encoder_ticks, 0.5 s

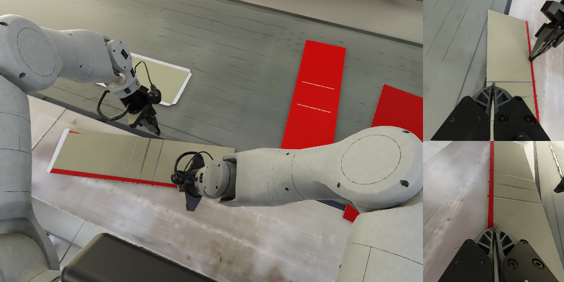R joints 9 -88 -50 -98 72 3 -2, 317 162 13, 4 61 -79, 94 25 24, 0. L joints -20 -61 86 -66 -93 -11 -59, 433 281 56, -12 -43 -89, -94 -25 25, 0. Camera 91 -41 771, 45 19 -87, 38 -93 0
2147,1046,1475,936,2873,2084,2031,0,1825,1355,3031,1298,994,1923,1372,0

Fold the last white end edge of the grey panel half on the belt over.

2147,1046,1475,936,2873,2084,2031,0,1801,1386,3088,1276,939,1929,1389,0
